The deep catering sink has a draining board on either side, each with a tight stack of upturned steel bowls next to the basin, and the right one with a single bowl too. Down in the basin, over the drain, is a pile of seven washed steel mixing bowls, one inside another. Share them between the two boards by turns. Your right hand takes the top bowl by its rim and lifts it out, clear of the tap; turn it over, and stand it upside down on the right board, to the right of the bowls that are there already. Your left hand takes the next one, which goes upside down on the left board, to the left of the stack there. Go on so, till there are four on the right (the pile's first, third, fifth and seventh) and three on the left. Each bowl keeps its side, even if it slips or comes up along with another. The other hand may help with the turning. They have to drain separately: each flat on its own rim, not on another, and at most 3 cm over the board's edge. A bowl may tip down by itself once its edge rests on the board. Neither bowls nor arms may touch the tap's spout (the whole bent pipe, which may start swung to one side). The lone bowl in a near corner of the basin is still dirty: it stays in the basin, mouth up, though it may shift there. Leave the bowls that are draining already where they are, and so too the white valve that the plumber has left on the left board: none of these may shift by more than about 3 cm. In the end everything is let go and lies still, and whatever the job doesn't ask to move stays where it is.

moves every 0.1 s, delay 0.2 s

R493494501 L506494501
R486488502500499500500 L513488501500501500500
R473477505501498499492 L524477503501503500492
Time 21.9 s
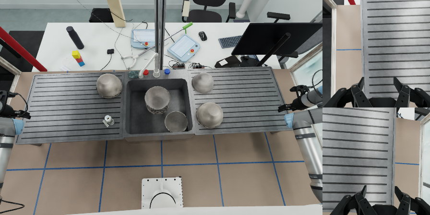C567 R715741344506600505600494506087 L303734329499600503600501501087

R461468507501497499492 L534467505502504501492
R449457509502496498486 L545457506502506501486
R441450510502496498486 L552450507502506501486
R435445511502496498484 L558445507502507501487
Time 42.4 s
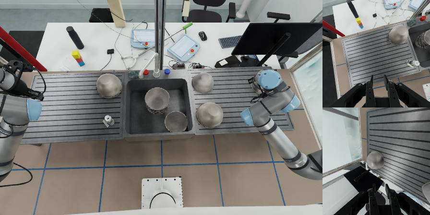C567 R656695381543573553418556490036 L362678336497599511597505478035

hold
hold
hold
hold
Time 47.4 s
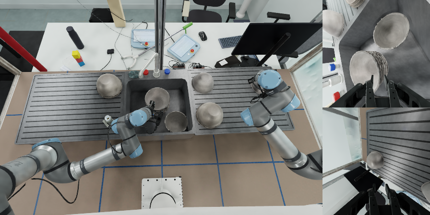C567 R655694380543573553418556490036 L498751351521585549468553421035

L501503502
L501501501500500500480
L500499501500500500492
L500489499500500500493
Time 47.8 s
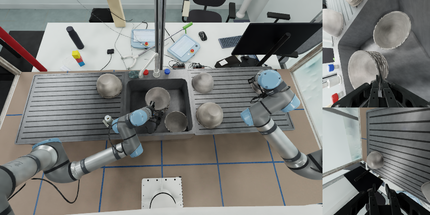C567 R655694380543573553418556490036 L499753352521585549469553421007

L500480497500500500493
L499463490
L499449484
L495438471
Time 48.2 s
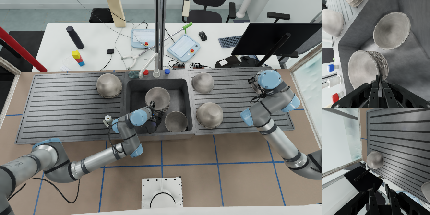C567 R655694380543573553418556490036 L499752352521585549469553421007

L492431461
L484429452
L475431446
L478448457
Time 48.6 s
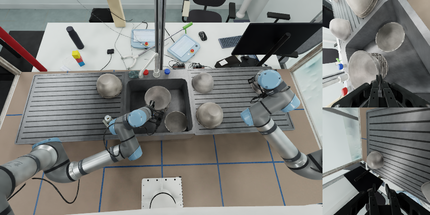C567 R655694380543573553418556490036 L499738346521585549469553421007

L471450457500499501493
L465451456
L457445458500499502493
L450439460501499503493
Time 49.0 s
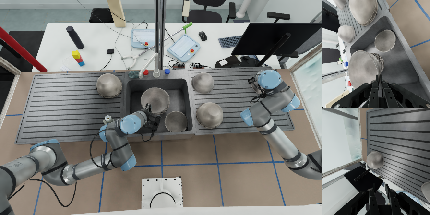C567 R655694380543573553418556490036 L494723334521585549469553421007

L446433471501499503493
L457447481501499503493
L455444490
L454441495500499503493
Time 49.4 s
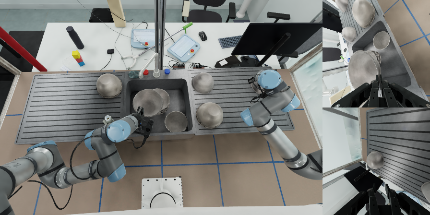C567 R655694380543573553418556490036 L484709325519585549468553421007

L450434499
L446428502501499503493
L457444502
L456442504
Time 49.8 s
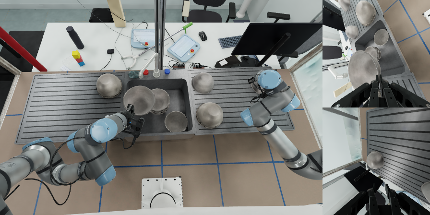C567 R655694380543573553418556490036 L474698323517585550468552421007

L454441507501499502493
L449435511500499503493
L446432515500499503493
L445431518500499503493
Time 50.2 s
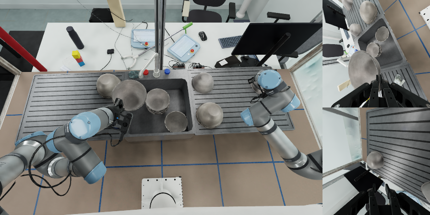C567 R655694380543573553418556490036 L462681324515585550467552421007

L450437519
L455444519501500502493
L468461514
L479474509
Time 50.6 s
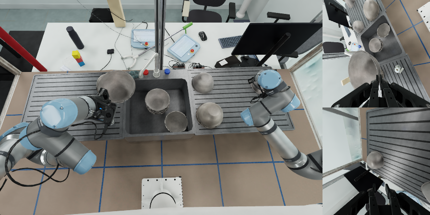C567 R655694380543573553418556490036 L450667328512586550466551421007

L488486505
L494493502
L497496501
L498498501
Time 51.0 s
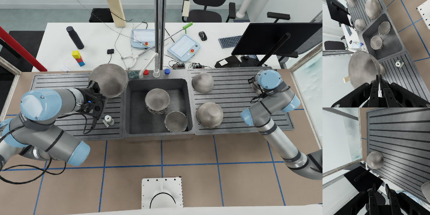C567 R655694380543573553418556490036 L443658331511585551466551421007

hold
hold
hold
hold
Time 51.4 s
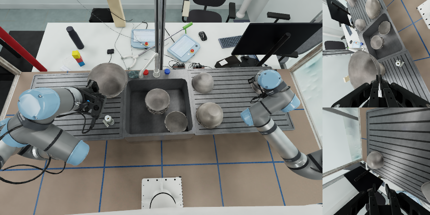C567 R655694380543573553418556490036 L442657331511585551466551421007

hold
L499501501
L496503506501501503493
L492507514502502506493
L485511524504504511493
L478516534505506516493
L471521543506509520493
L463526552506511525493
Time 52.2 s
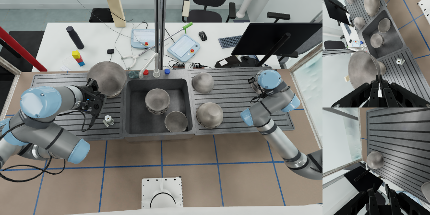C567 R655694380543573553418556490036 L441658333509585552463551422007

L455530559506512530493
L447534564506514534493
L439538567505515539493
L432541568503517543493
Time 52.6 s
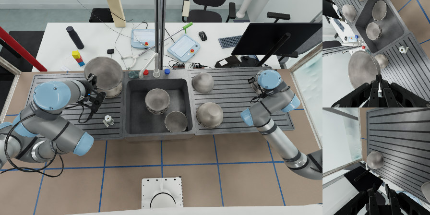C567 R655694380543573553418556490036 L433662344498583556449547428007

L425543568501517546493
L418545567499518549493
L412546564497518552493
L407547559494518554493
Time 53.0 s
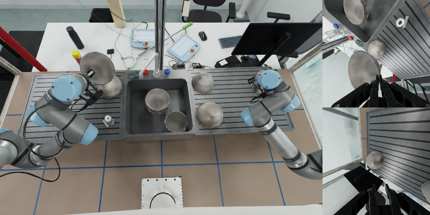C567 R655694380543573553418556490036 L416673362476576561425525439007

L404546554491517556493
L402546547488516557493
L401544540486515558493
L401542533484514558493
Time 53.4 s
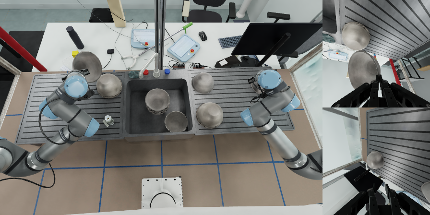C567 R655694380543573553418556490036 L397682375457565563414492449007

L403539527482512557493
L406536520481511556493
L410533514480509553493
L416529508479507551493
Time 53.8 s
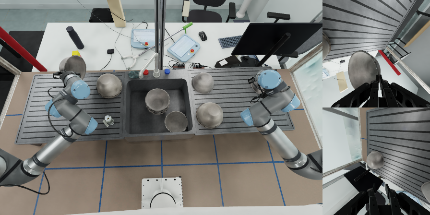C567 R655694380543573553418556490036 L373692385438547562424447464007

L422526503480505548493
L429522499481503544493
L437519496482502540493
L445516495484501535493
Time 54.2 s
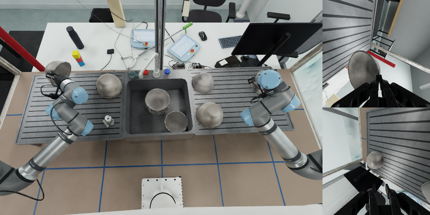C567 R655694380543573553418556490036 L349701388425525561457411483007

L455513494486501529493
L464510494489500523493
L475508495492500516493
L484505497495500511493
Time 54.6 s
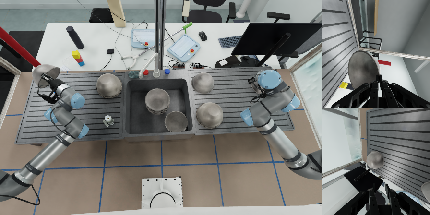C567 R655694380543573553418556490036 L336704387420511559483402495007

L491504498497500506493
L496502499498500503493
L498502499
hold
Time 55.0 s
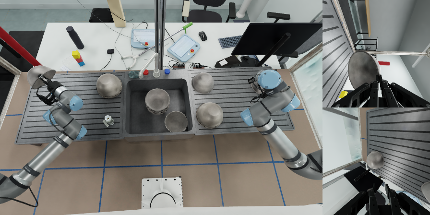C567 R655694380543573553418556490036 L330706386419504559496400501007

hold
hold
hold
hold
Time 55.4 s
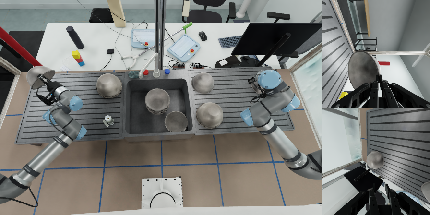C567 R655694380543573553418556490036 L330706386419504559497400502007

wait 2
L501505499
L502510499
L502515498
L502519498
L502520497499500500493
L503521497
L506518495499501499493
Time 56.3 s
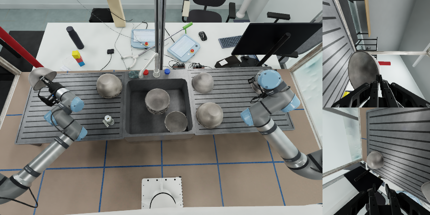C567 R655694380543573553418556490036 L330709385419504559496400503007

L509516493
L512514491499500499493
L514513489
L512511490496500495493
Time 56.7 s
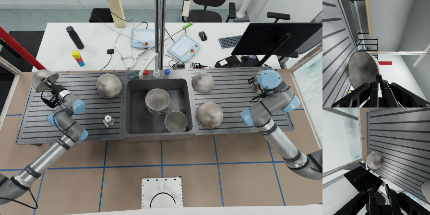C567 R655694380543573553418556490036 L331713385420505559496400503007

L510509491494500492492
L508507493492500489514
L507506494490500488509
L506505495489500486525
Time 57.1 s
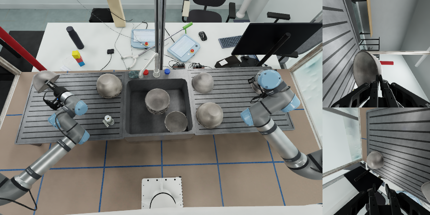C567 R655694380543573553418556490036 L335716382420509559493400506008

L506505495488500485525
L507506495490500486533
L508509494491500487533
L509512494492500488534
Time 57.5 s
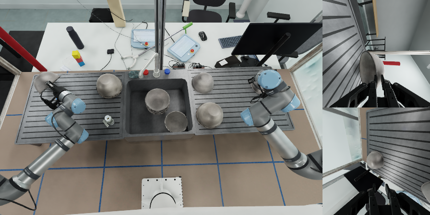C567 R655694380543573553418556490036 L336718381421521558484402513017

L509515494493500490532
L509516494493500490530
L509517494492500489527
L510518494492500488515
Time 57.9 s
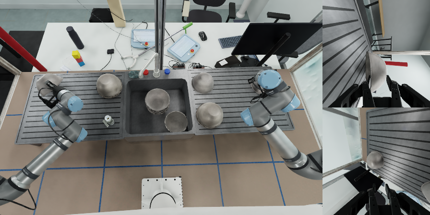C567 R655694380543573553418556490036 L338721379424534556473406521050

L510518494491500488514
L513514492491500487500
L515510491490500487500
L516502490491500487500
